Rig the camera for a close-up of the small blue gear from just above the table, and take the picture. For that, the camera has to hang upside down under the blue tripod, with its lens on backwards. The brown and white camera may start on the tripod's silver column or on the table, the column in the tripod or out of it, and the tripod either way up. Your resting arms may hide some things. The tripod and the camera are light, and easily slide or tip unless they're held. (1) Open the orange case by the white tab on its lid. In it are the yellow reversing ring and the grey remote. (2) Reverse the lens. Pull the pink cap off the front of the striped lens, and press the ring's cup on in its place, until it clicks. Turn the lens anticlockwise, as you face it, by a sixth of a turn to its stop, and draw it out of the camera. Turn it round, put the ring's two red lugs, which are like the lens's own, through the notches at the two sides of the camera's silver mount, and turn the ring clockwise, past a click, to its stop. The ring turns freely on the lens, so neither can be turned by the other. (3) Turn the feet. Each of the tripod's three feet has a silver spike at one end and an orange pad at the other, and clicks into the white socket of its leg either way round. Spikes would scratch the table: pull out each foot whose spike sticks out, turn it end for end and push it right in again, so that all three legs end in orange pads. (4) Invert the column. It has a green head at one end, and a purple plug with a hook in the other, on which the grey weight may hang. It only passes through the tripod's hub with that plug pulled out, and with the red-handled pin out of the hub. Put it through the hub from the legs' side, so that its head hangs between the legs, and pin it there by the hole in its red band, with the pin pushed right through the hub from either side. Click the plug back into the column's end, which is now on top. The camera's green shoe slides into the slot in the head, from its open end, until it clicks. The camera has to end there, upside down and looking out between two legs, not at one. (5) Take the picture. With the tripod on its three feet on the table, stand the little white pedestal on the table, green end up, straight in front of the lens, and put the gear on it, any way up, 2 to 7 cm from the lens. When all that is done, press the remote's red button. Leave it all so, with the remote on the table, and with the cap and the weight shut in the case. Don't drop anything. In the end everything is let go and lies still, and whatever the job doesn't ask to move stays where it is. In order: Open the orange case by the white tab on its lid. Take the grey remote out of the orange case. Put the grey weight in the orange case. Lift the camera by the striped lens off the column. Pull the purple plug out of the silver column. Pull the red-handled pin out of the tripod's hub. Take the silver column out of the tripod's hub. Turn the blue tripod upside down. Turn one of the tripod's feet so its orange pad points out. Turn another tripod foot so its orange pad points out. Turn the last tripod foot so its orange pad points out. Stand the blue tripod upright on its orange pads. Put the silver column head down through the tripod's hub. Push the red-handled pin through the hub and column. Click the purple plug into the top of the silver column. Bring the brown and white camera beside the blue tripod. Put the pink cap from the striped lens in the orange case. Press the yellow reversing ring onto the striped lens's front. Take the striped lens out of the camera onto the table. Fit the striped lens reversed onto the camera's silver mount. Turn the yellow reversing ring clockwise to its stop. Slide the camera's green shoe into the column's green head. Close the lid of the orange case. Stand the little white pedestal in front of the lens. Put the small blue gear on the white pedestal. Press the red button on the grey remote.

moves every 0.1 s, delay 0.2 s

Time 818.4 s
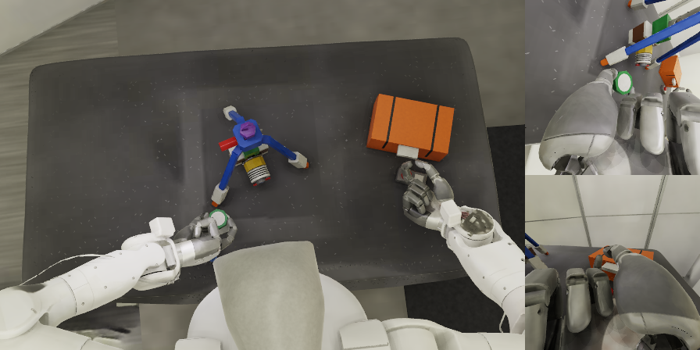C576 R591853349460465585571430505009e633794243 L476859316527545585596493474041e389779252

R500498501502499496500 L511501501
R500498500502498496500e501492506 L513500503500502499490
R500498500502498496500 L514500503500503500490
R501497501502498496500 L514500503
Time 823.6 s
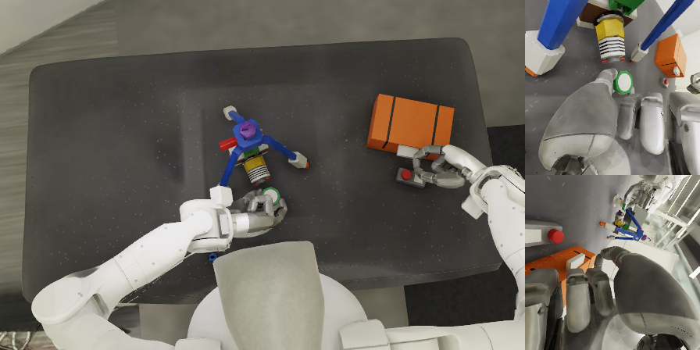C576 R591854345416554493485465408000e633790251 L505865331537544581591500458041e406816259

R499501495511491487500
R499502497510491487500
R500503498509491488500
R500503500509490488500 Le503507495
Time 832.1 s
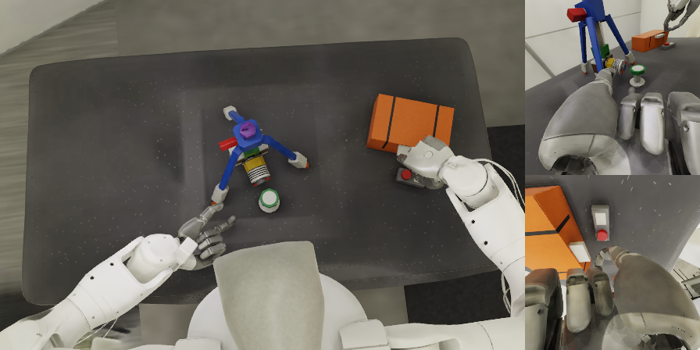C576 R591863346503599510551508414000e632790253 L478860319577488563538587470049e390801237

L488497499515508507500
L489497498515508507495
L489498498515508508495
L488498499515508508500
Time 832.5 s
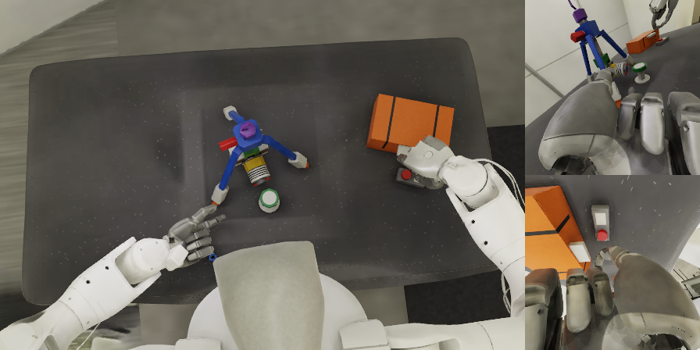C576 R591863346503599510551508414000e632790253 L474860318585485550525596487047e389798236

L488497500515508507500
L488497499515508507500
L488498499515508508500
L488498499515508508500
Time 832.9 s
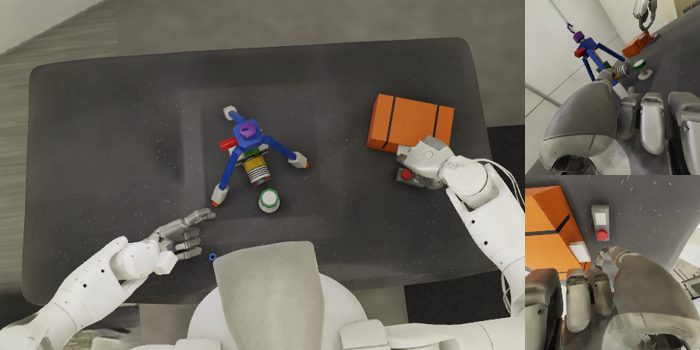C576 R591863346503599510551508414000e632790253 L469859317592485536513599506044e388796235

L488497499515508507500
L488497499515508507495
L489497499515508507495
L491498499515509507500
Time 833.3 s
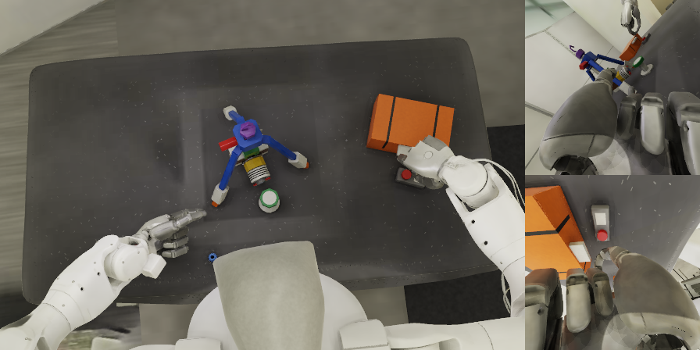C576 R591863346503599510551508414000e632790253 L463858317597490521504596527042e387794234

L493499498514509508500
L496500497513510508500
L499501496513511507500
L502502496513512507500
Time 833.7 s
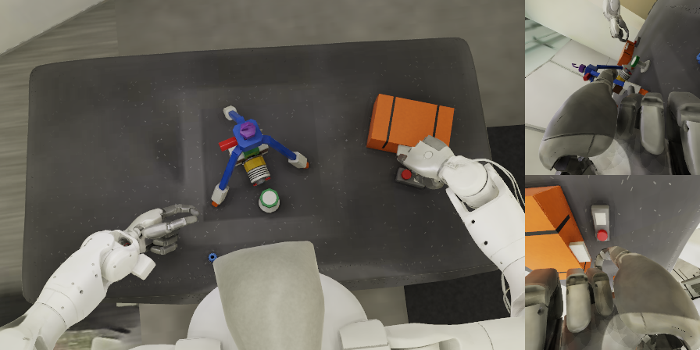C576 R591863346503599510551508414000e632790253 L460858316600499506498588547039e387793234

L503503496512512508500
L503503495512512508500
L503502495512512507500
L503502495512512507500
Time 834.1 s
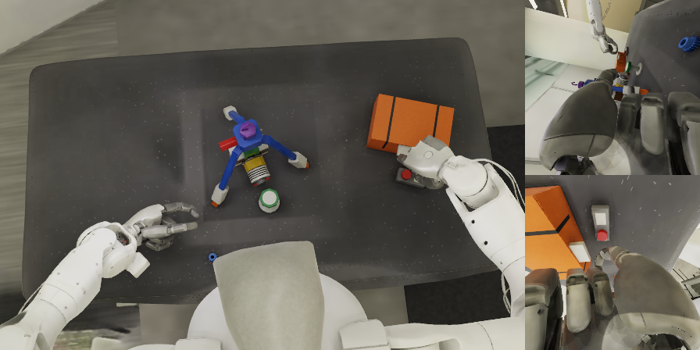C576 R591863346503599510551508414000e632790253 L461859313599512489498578562039e388794236

L503502496513511508500
L503503496513512508500
L503503495512512507500
L504502495512512507500
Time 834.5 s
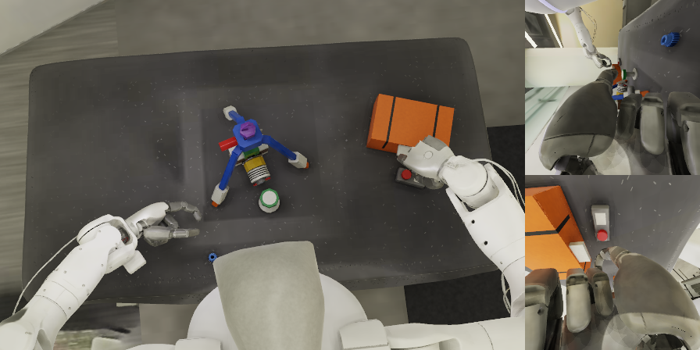C576 R591863346503599510551508414000e632790253 L462861311593527475502565576039e388795237

L504502495512512508500
L504502495512512508500
L503503495512512507500
L503503495512512507500
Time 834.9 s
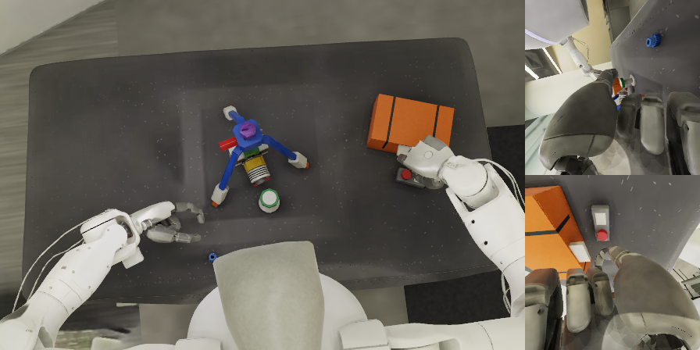C576 R591863346503599510551508414000e632790253 L463862309583543465509551585039e388795238

L504502495512512508500
L504502495512511508500
L503502495512511507500
L503503495512512507500
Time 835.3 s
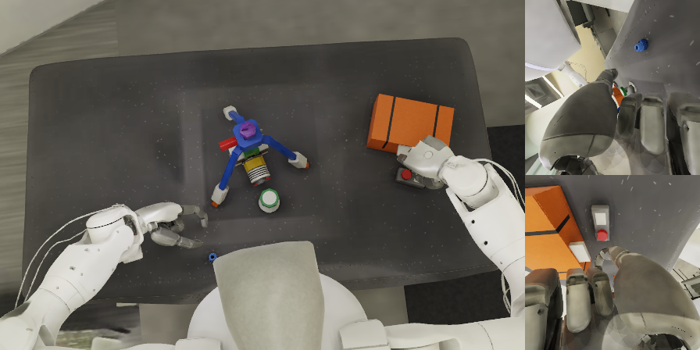C576 R591863346503599510551508414000e632790253 L465864307571559461520537591039e388795239

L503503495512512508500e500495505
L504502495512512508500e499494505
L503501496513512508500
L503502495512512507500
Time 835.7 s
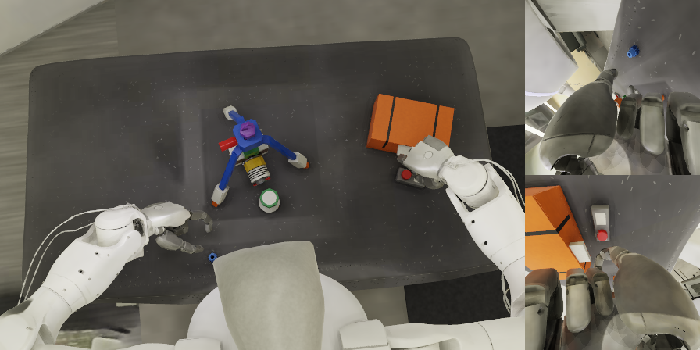C576 R591863346503599510551508414000e632790253 L466865304555574461532524592039e388793240

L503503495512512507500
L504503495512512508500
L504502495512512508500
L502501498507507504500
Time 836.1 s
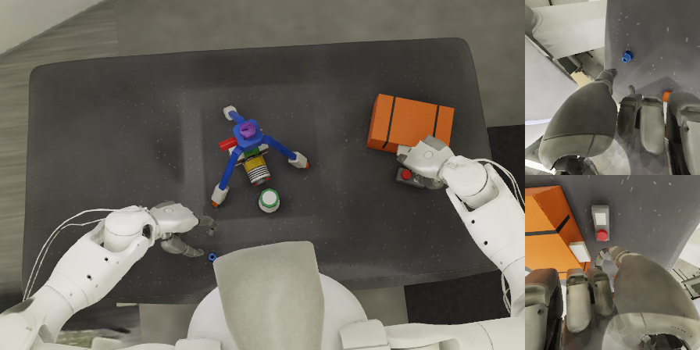C576 R591863346503599510551508414000e632790253 L467867302539586467546512588039e388792241

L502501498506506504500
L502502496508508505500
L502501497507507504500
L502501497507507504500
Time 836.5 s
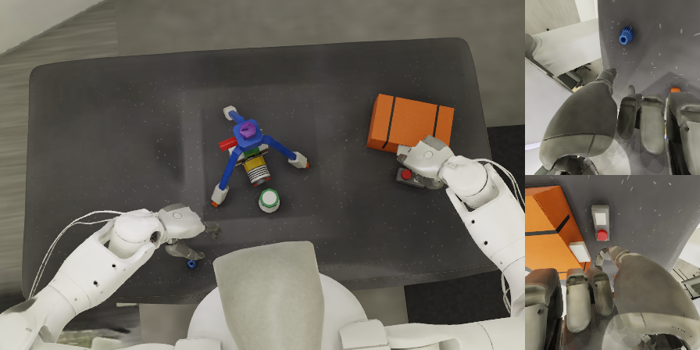C576 R591863346503599510551508414000e632790253 L468868301529592474556506583039e388792241

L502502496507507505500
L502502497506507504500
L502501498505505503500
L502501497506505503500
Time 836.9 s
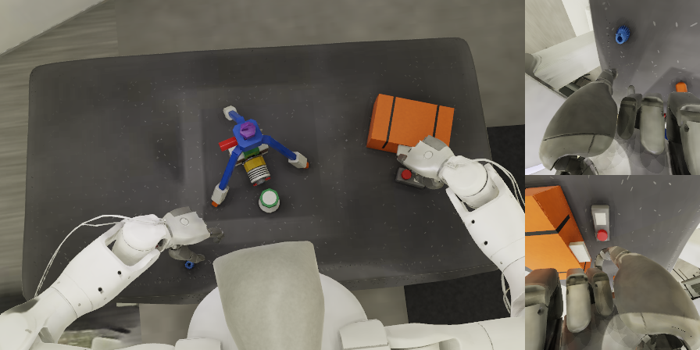C576 R591863346503599510551508414000e632790253 L468869300520596480563503577039e388792241

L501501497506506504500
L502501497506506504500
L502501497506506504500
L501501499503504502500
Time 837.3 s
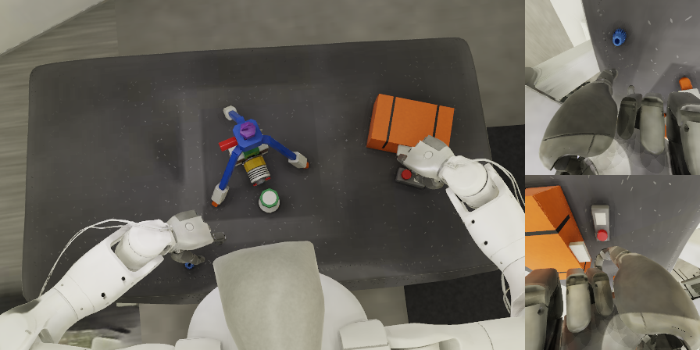C576 R591863346503599510551508414000e632790253 L469869298514598487569500572039e388791241

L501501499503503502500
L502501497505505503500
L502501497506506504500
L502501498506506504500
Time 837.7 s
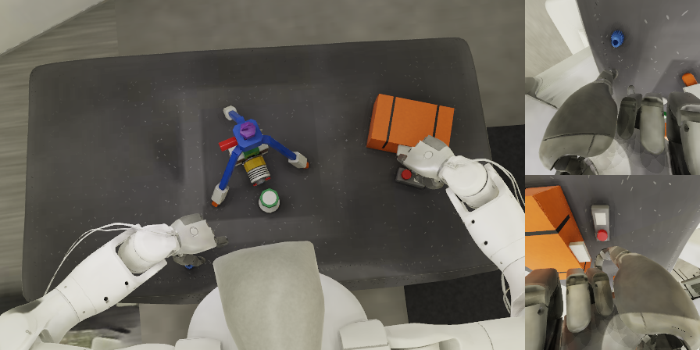C576 R591863346503599510551508414000e632790253 L469870297509599493574498567039e388791241

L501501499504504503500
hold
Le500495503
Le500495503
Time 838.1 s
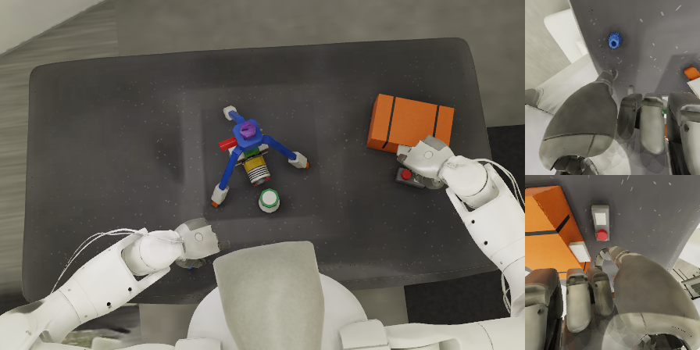C576 R591863346503599510551508414000e632790253 L470870297504600498578498563039e388791241

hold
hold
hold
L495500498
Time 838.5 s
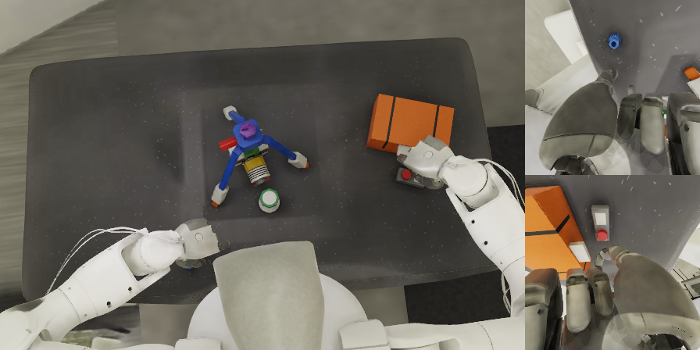C576 R591863346503599510551508414000e632790253 L470870297504600498578498563039e388790241

L490500496
L489500495
L490501496499501501500
L490501496
L491500497
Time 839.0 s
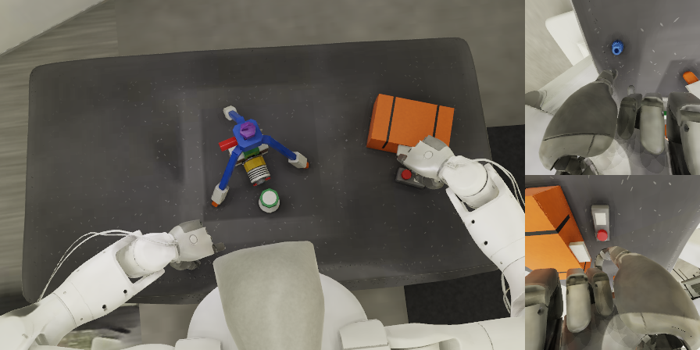C576 R591863346503599510551508414000e632790253 L466870295504600498578498562039e387788239

L494500497
L495500498
L494500497
L494501497
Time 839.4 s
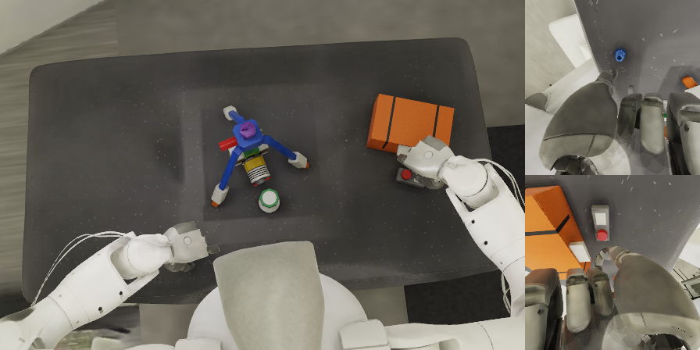C576 R591863346503599510551508414000e632790253 L463870294504600498578499562039e386787237

L494501498499501501500e499494501
L495500498e499494501
L496498500
L496500498
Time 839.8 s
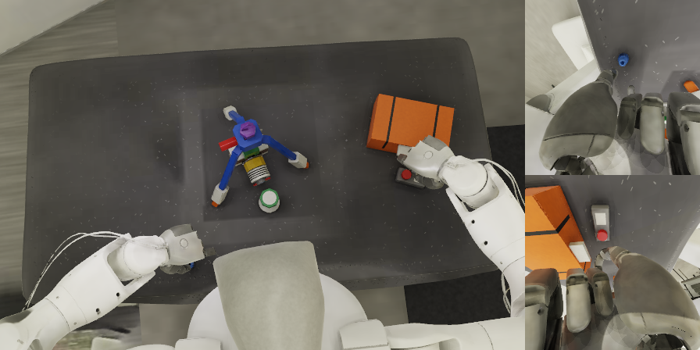C576 R591863346503599510551508414000e632790253 L461870294503600497579500562039e386785236

L496500499
L496500499
L496501498
L496501498
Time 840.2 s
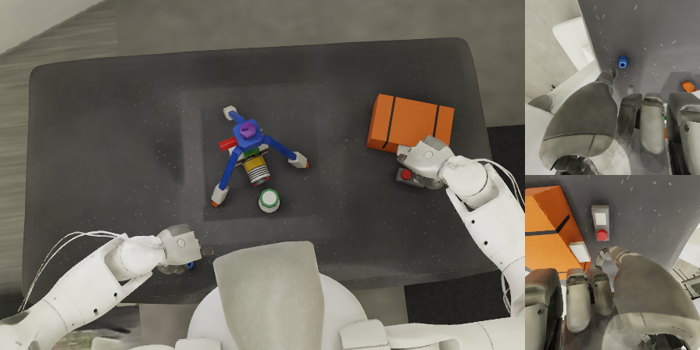C576 R591863346503599510551508414000e632790253 L459870293503600497579500562039e386784235

L496500498
L497500498
L497500499
L496500498
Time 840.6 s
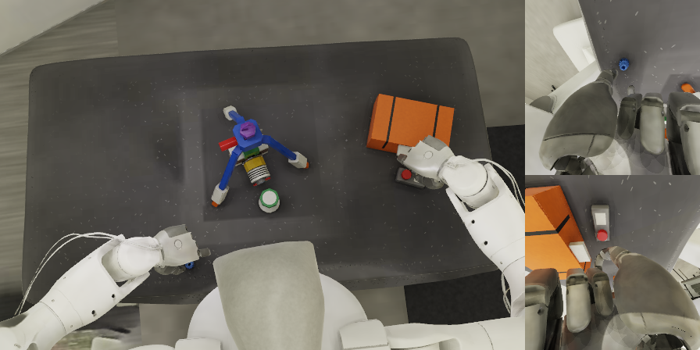C576 R591863346503599510551508414000e632790253 L458870292503600497579500562039e386783234

L496501498499501500500
L498501499
hold
hold
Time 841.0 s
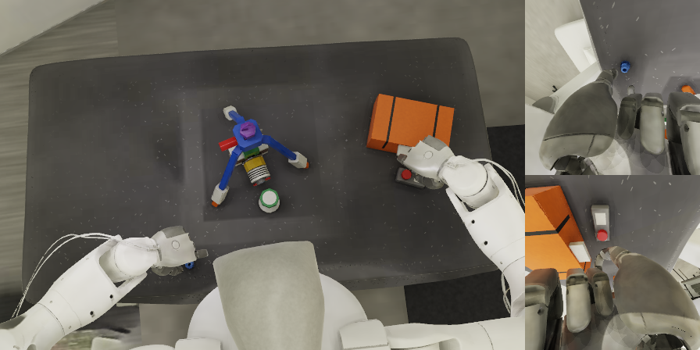C576 R591863346503599510551508414000e632790253 L456870292503600496579500561039e386783234

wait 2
L499504500
L499507500501500501500
L500508499
L500507500
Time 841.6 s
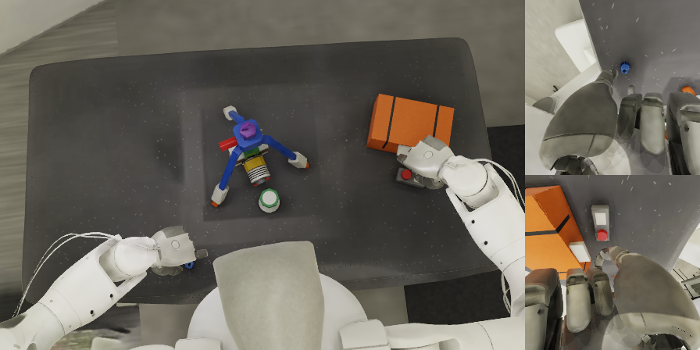C576 R591863346503599510551508414000e632790253 L456872292502600496579500561039e386784234

L500507500
L500506500
L500506500
L500505500
